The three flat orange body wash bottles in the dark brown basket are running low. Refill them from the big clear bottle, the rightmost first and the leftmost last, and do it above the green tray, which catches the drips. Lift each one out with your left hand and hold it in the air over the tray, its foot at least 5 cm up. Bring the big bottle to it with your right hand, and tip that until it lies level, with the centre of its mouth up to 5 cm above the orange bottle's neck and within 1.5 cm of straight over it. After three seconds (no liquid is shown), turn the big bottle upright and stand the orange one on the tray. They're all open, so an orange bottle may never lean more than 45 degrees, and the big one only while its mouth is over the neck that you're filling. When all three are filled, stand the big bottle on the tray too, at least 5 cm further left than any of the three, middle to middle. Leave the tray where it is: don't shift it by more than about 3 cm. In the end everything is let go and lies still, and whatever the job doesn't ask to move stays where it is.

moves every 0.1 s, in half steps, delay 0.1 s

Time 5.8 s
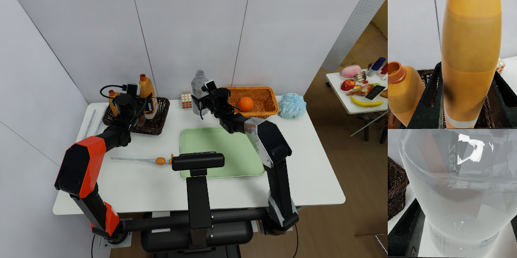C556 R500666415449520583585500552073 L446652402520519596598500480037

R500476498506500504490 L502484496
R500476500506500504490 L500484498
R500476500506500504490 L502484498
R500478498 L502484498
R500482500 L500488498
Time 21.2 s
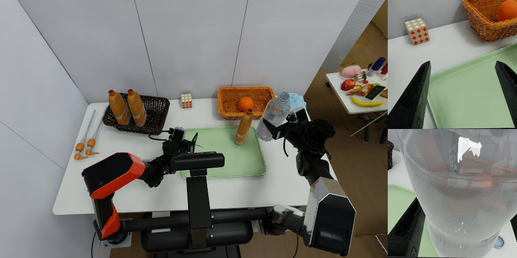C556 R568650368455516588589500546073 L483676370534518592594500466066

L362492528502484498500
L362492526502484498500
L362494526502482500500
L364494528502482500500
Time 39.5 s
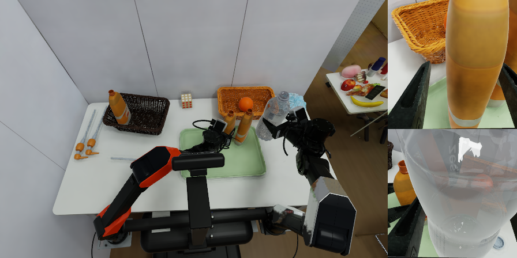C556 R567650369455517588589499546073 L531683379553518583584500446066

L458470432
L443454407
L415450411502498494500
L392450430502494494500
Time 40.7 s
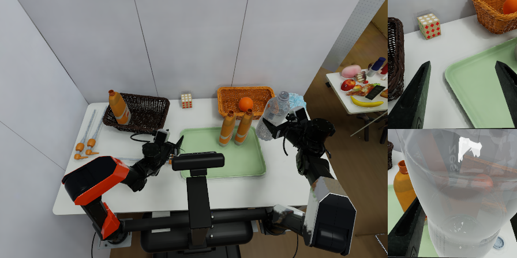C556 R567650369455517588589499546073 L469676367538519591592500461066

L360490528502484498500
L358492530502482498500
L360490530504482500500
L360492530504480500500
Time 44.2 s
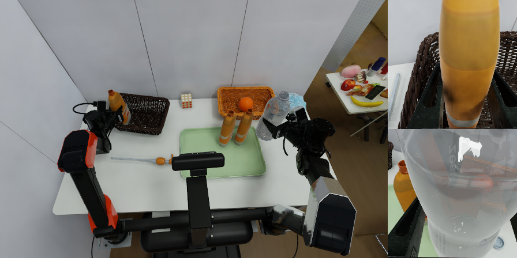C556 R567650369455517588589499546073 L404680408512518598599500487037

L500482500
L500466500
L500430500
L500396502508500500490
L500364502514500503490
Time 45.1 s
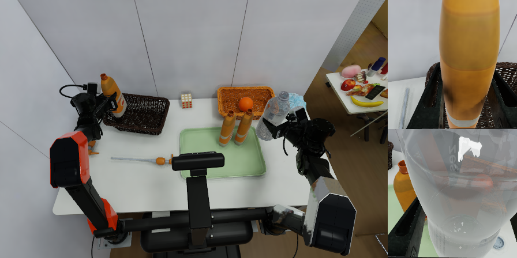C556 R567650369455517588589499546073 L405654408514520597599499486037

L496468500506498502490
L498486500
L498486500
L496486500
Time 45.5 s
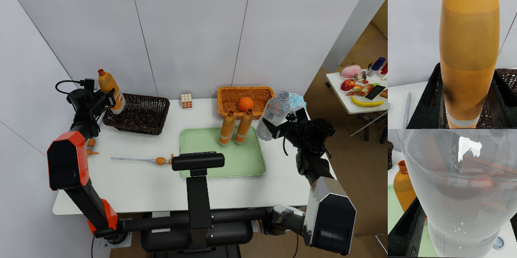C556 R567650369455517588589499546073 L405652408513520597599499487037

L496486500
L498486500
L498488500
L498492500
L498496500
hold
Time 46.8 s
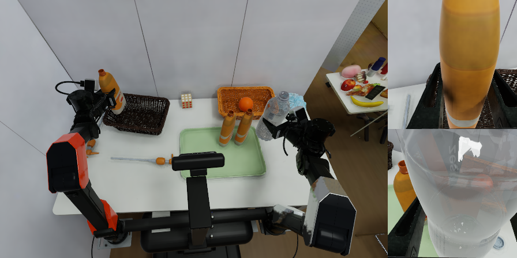C556 R567650369455517588589499546073 L408650406516518597599500484037

L614502430500528500490
L616500426500528500490
L620502425500528500490
L618502427500528500490
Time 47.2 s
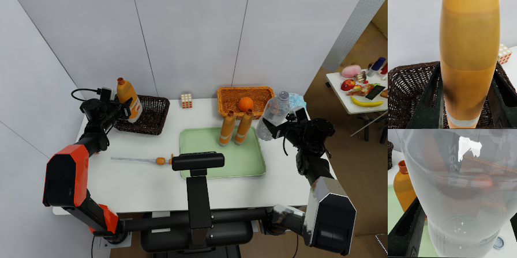C556 R567650369455517588589499546073 L432651392535518592594500465037

L618504427500528500490
L616504426500528500490
L618504425500528500490
L616504424500528500490
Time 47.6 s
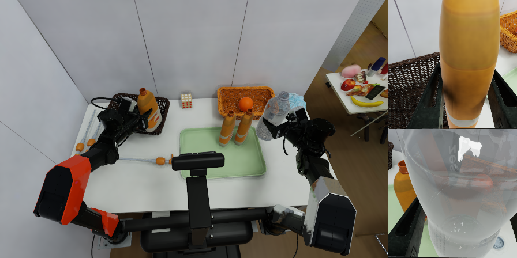C556 R567650369455517588589499546073 L455651378550518585586501449037

R492496498502500494490 L618506427498530500490
R484492493505500486490 L620510431498530500490
R473484488507500478490 L622514435498530500490
R465478486510498472490 L626520439498530500490
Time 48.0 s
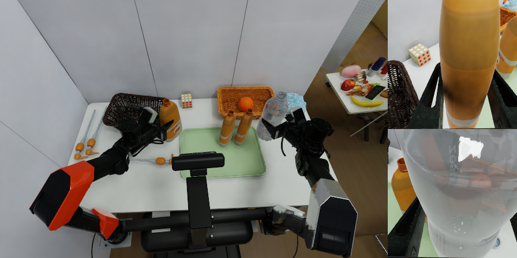C556 R566649368458519589589491545073 L478651365566517574575501433037

R459476484512496471490 L627524447496530502490
R461476484512498471490 L631526453496530502490
R461478484510498472490 L632530463498530502490
R459478486510496472490 L636536470498530502490
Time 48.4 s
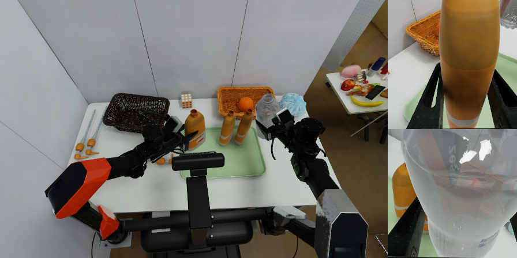C556 R559645365462522590585469543073 L502653356579516560560500420037

R459480488510496470490 L631540481498528504490
R459480488510496472490 L627544489498528504490
R465482488509496478490 L598540498496522504490
R472484490507498482490 L574540500496516506490
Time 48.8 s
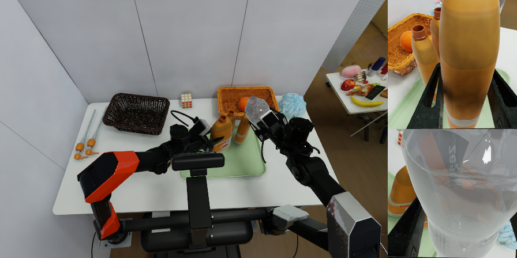C556 R552642363465523591576450542073 L525658353588516545546500411037

R484492493505498490490 L538526498498508504490
R492496498 L516514495
L506506494
L504504496
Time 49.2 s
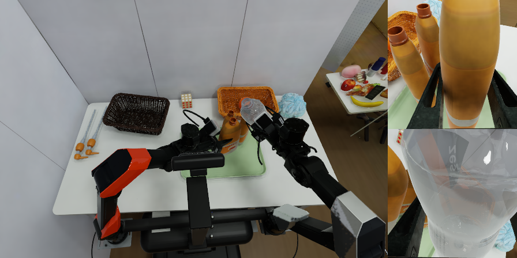C556 R550641363466523591574446541073 L529661354589518543543500410037

L504504496
L502504496
L502502496
hold
hold
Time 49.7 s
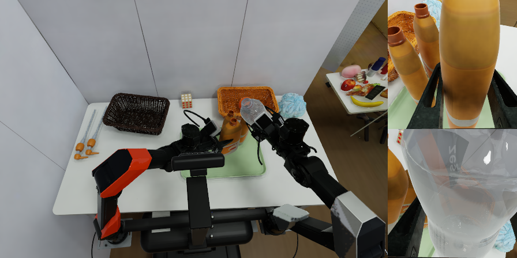C556 R550641363466523591573446541073 L529661353589518542543500409037

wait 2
R496498500502500492490
R494494502505500486490
R498496504507498476490
R506500508510500469490
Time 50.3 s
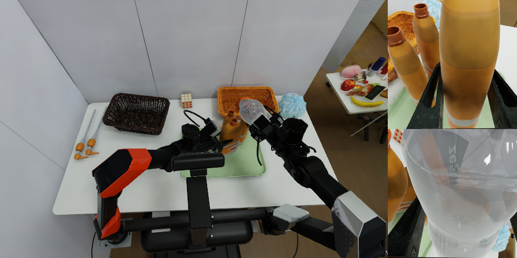C556 R550641363467523592569439540073 L529661353589518542542500409037

R516504509510502465490
R520502509510500463490
R522498509510500463490
R524492509510502463490
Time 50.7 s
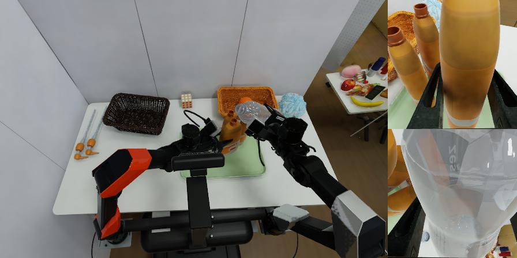C556 R553640364473523594546418533073 L529661353589518542542500409037

R522484507510502463490
R518478507512502463490
R512474507512502463490
R508472504512500463490
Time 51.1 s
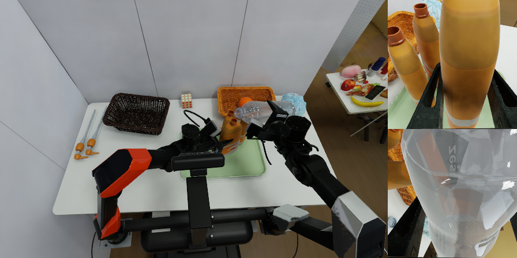C556 R557637365480521596524406526073 L529661353589518542542500409037

R504466504510500463490
R502464504510500465490
R498468504507500474490
R498476502505500482490
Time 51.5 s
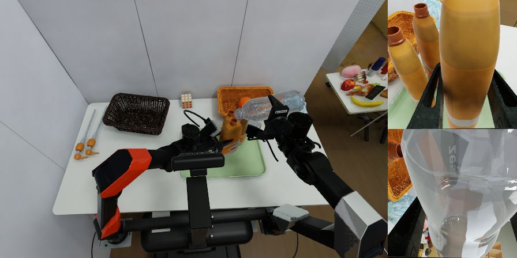C556 R558630366486517597497402517073 L529661353589518542542500409037

R496488502503500490490
R498496502
hold
hold
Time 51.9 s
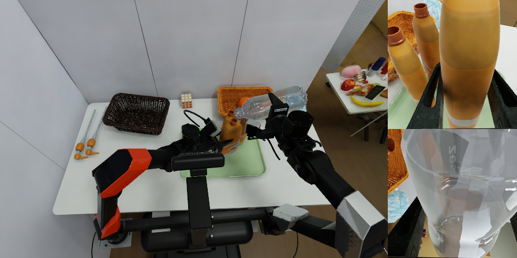C556 R558628366487517598493402516073 L529661353589518542542500409037

hold
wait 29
R500508500498500508490
R500516500495500516490
R500530500493498526490
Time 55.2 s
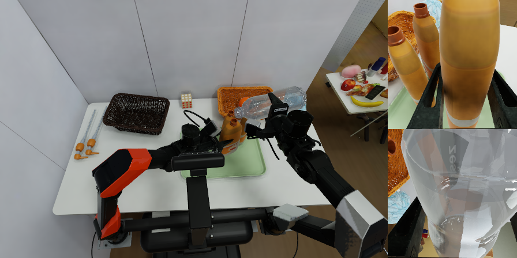C556 R558629366486517597496402517073 L529661353589518542542500409037

R500538498490500533490
R500538496488502537490
R496534496488500541490
R490528493488500543490
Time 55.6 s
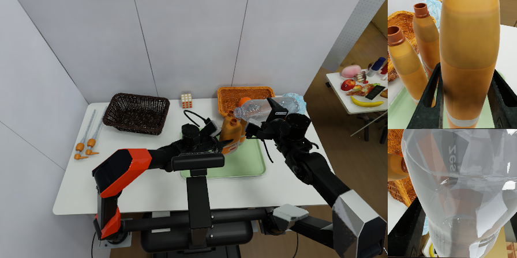C556 R556636366480521596521405525073 L529661353589518542542500409037

R486524493488500541490
R480516491488500541490
R476512491488500543490
R473504488488498543490
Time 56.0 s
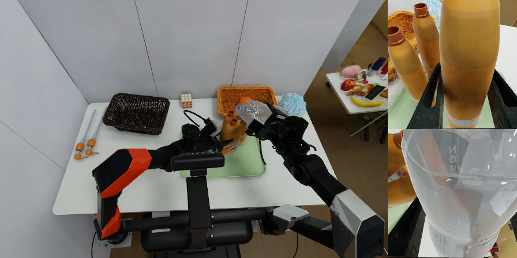C556 R554640365475523594550420533073 L529661353589518542542500409037

R473498488488498541490
R488496495488498541490 L482504505500492500490
R506496500488498543490 L465510510500486500490
R537506510488502543490 L433510518500474498490
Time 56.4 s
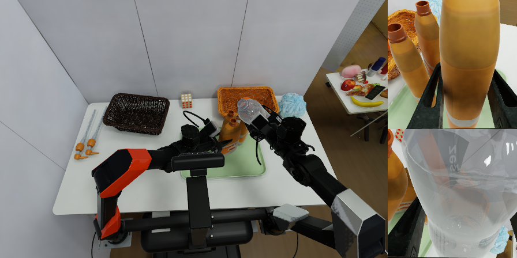C556 R549641364464523590573447543073 L527663353587519545546500411037

R555516515490504543490 L408512525500464498490
R563526518488506541490 L396514532502460498490
R559530515486504541490 L400514534502458498490
R555532517486504539490 L440520561500458498490
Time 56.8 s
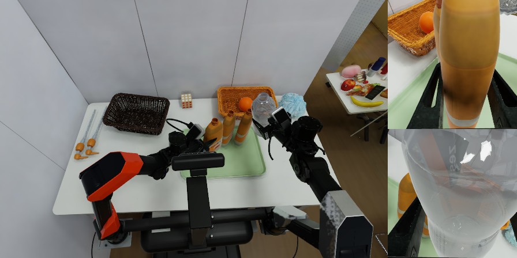C556 R559644366457518588585476546073 L509667360572519567568501427037

R553532517486504537490 L483526583500460498490
R539528512488504527490 L523542589502470498490
R530522510493504520490 L543568583500478502490
R514512503497500510490 L533572554498486502490
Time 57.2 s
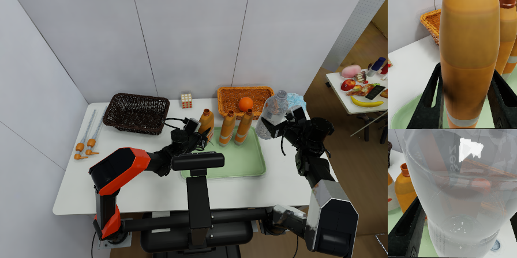C556 R566648369455516588589496546073 L508671373557517580582500442037

R508508500 L518566529498494502490
R502502500 L505540512
L498524508
L496512506
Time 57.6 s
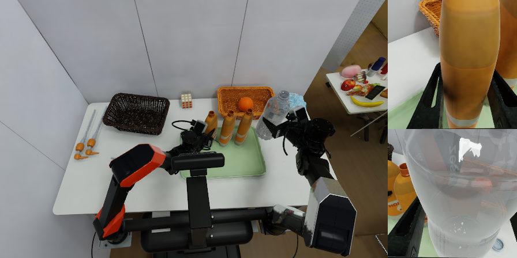C556 R567649369455515588589499546073 L512682378554518582584501445037

L496504504
L496504504
L496504504
L496504504
L496504504
L498504502
L498504502
L498504502
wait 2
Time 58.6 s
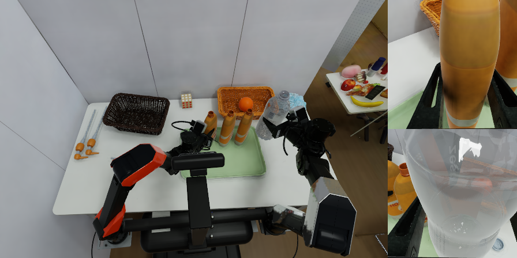C556 R567649369455515588589499546073 L512682378554517583584500446037

hold
R487512485500496500490 L500502500498500500530
R474524472500492500490 L500502500498500500530
R445544449498486500490 L489496481500500502525
R424554434500480500490 L478490463500500502507
R402558434500476500490 L460474430
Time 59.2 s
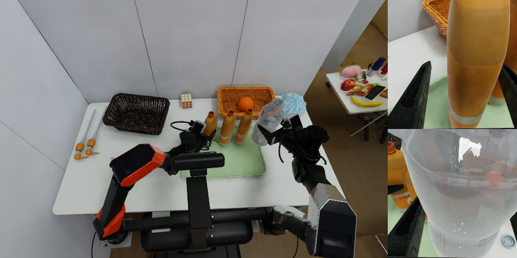C556 R560655363450516585586499551073 L510682378552518583585500447065

R391556442500474500490 L447462405
R374548457500472500490 L423454402500498498500
R369542471498472500490 L405452410500494496500
R363540482496470500490 L388458432500486496500
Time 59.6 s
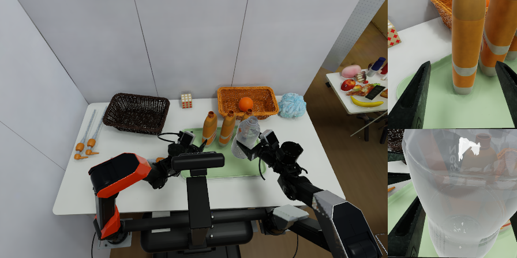C556 R536664353435514575575498566073 L495677360549520585586501450066

R362540490496474500490 L377466449500482498500
R362538492496474498490 L370472467500478498500
R362538494496474498490 L363476476500476498500
R372540497498478500490 L367480480500474498500
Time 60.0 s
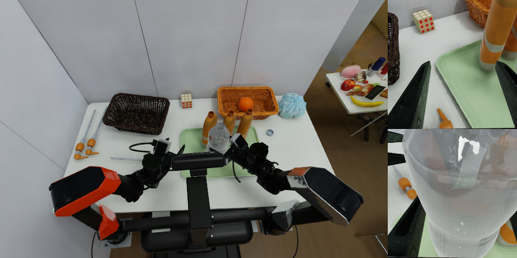C556 R513670352425515564565499576073 L474673353538520590592501461066

R382552497500480498490 L371480481500474498500
R424562498498486498490 L403484484500482498500
R462562500498494498490 L427484488500488498500
R488546499 L464492492
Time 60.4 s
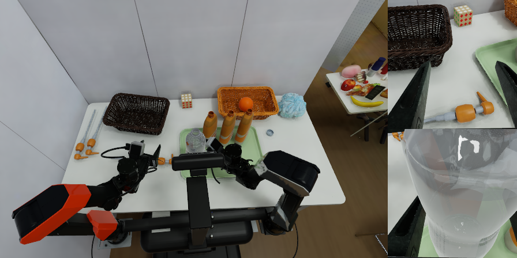C556 R493680351418514555555499583073 L450670350523521595597501477066

R496534498 L486496495
R500514498
R502510498 L500504498
R502510496 L502504498
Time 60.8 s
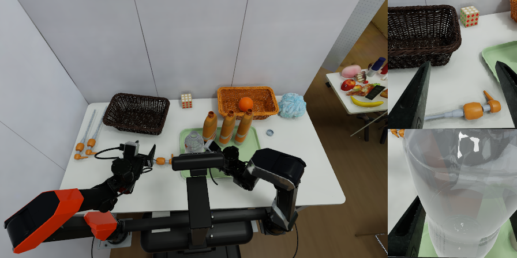C556 R493683352417514555555499583073 L449669350522520596597500478066

R502510496 L502504498
R502510498
R500508498
R500506498
R500506498
R500506498
R500504498
R500504498
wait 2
R502502498500500500522
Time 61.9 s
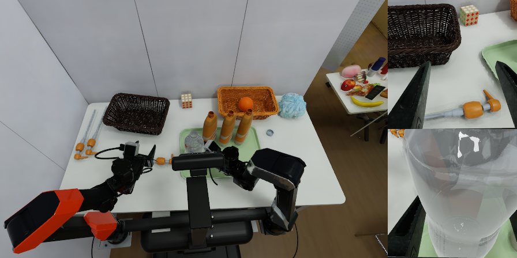C556 R493683351418514555555499583073 L449670350522520595597500477066

R502502500500500500522
R500502500500500500517
hold
hold
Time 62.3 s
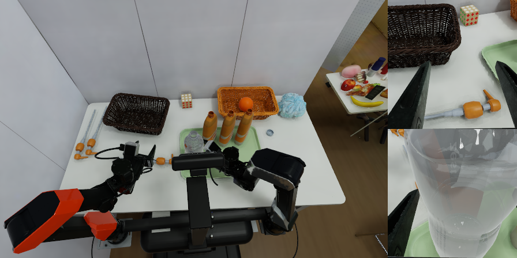C556 R493683351418515555555499583093 L449670350522520595597500477066

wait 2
R512494493
R525492483
R548484471
R562476459
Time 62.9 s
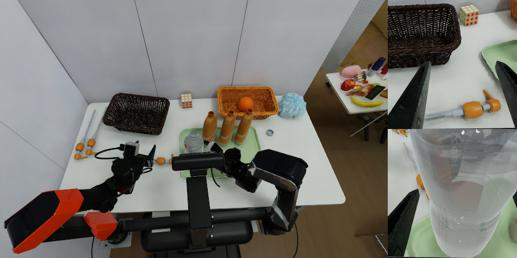C556 R496683349418515555555499583093 L449670350522520595597500477066

R571474456
R571474454
R558480463
R544482472
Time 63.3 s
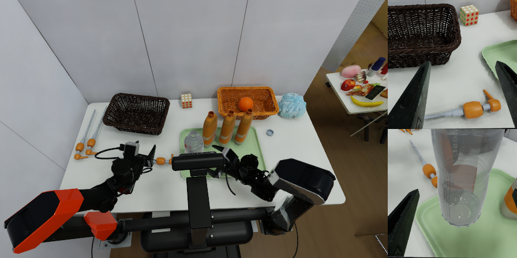C556 R508679341417515554555500583093 L449670350522520595597500477066

R523490487
R510496497
hold
hold
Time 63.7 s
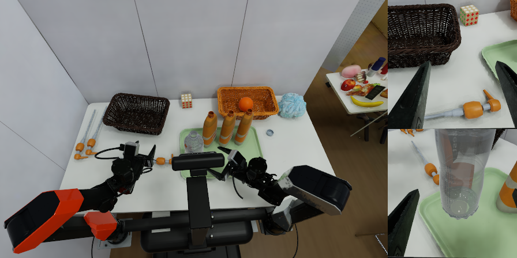C556 R512677338417514555555499583093 L449670350522520595597500477066

hold
hold
hold
hold
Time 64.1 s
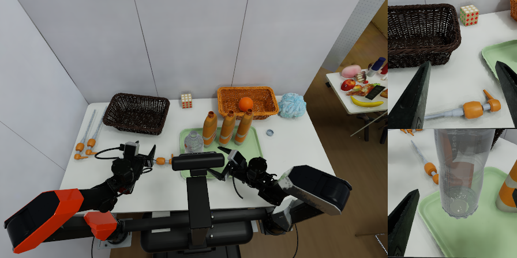C556 R512677338418514555555499583093 L449670350522520595597500477066

hold
hold
hold
hold
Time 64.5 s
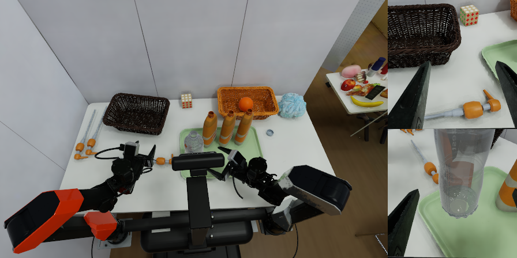C556 R512678338418514555555499583093 L449670350522520595597500477066

hold
hold
hold
hold
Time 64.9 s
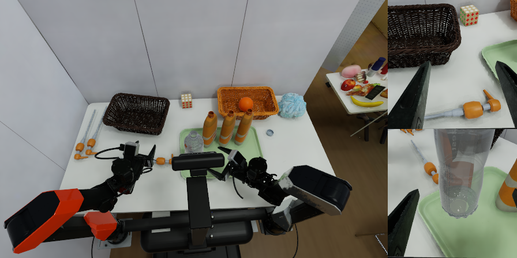C556 R512677338418514555555499583093 L449670350522520595597500477066

done
